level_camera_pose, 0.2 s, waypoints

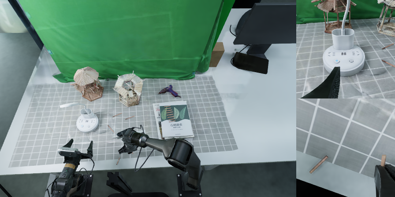R -76 978 269, -2 100 1, 89 2 46, 3. L -332 885 281, 8 28 96, 100 1 -9, 100. Camera 1025, 2 84 54, 100 -2 0
R481745317498600501589502546003 L417721320508528596600501491100

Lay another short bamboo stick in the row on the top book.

R484738335496600504572500570000
